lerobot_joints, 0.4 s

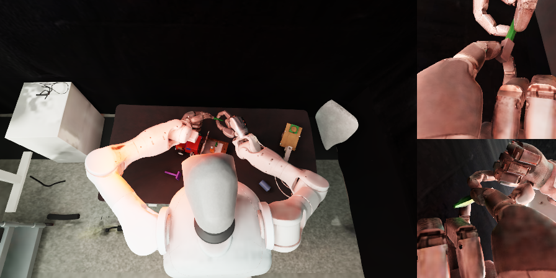R joints 47 -41 23 95 -91 -43 -3, 511 -47 240, 47 84 -28, -86 37 -35, 8, tips -46 -85 192, -45 -100 193, -28 -77 96, -8 -81 89, 9 -89 81. L joints 104 -42 -23 100 14 -29 -15, 522 -13 256, 16 -96 -21, 49 27 -83, 10, tips -47 84 191, -48 102 191, -29 79 95, -10 81 92, 9 88 82. Camera -14 21 1248, 38 -2 -92, -5 -100 0
{"right_j1.pos": 46.6, "right_j2.pos": -41.3, "right_j3.pos": 23.0, "right_j4.pos": 95.1, "right_j5.pos": -91.4, "right_j6.pos": -42.9, "right_j7.pos": -2.8, "right_grip.pos": 8, "right_thumb_x.pos": -45.7, "right_thumb_y.pos": -85.4, "right_thumb_z.pos": 191.6, "right_index_x.pos": -45.0, "right_index_y.pos": -100.0, "right_index_z.pos": 192.9, "right_middle_x.pos": -28.1, "right_middle_y.pos": -76.7, "right_middle_z.pos": 96.4, "right_ring_x.pos": -8.0, "right_ring_y.pos": -81.1, "right_ring_z.pos": 89.5, "right_little_x.pos": 9.4, "right_little_y.pos": -88.5, "right_little_z.pos": 80.7, "left_j1.pos": 103.9, "left_j2.pos": -41.5, "left_j3.pos": -22.9, "left_j4.pos": 100.0, "left_j5.pos": 14.1, "left_j6.pos": -29.4, "left_j7.pos": -15.2, "left_grip.pos": 11, "left_thumb_x.pos": -47.2, "left_thumb_y.pos": 83.7, "left_thumb_z.pos": 190.7, "left_index_x.pos": -47.7, "left_index_y.pos": 102.3, "left_index_z.pos": 191.3, "left_middle_x.pos": -28.7, "left_middle_y.pos": 78.6, "left_middle_z.pos": 95.2, "left_ring_x.pos": -9.8, "left_ring_y.pos": 80.9, "left_ring_z.pos": 91.7, "left_little_x.pos": 8.6, "left_little_y.pos": 87.6, "left_little_z.pos": 81.7}

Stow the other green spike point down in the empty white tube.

{"right_j1.pos": 46.2, "right_j2.pos": -41.2, "right_j3.pos": 23.6, "right_j4.pos": 95.2, "right_j5.pos": -91.7, "right_j6.pos": -42.5, "right_j7.pos": -2.8, "right_grip.pos": 27, "right_thumb_x.pos": -50.5, "right_thumb_y.pos": -77.6, "right_thumb_z.pos": 195.6, "right_index_x.pos": -47.9, "right_index_y.pos": -107.1, "right_index_z.pos": 196.1, "right_middle_x.pos": -28.1, "right_middle_y.pos": -76.7, "right_middle_z.pos": 96.4, "right_ring_x.pos": -8.0, "right_ring_y.pos": -81.2, "right_ring_z.pos": 89.5, "right_little_x.pos": 9.4, "right_little_y.pos": -88.5, "right_little_z.pos": 80.7, "left_j1.pos": 103.9, "left_j2.pos": -41.5, "left_j3.pos": -22.9, "left_j4.pos": 100.1, "left_j5.pos": 14.3, "left_j6.pos": -30.1, "left_j7.pos": -15.1, "left_grip.pos": 0, "left_thumb_x.pos": -47.2, "left_thumb_y.pos": 83.7, "left_thumb_z.pos": 190.7, "left_index_x.pos": -47.7, "left_index_y.pos": 102.4, "left_index_z.pos": 191.4, "left_middle_x.pos": -28.7, "left_middle_y.pos": 78.6, "left_middle_z.pos": 95.2, "left_ring_x.pos": -9.8, "left_ring_y.pos": 80.9, "left_ring_z.pos": 91.7, "left_little_x.pos": 8.6, "left_little_y.pos": 87.6, "left_little_z.pos": 81.6}
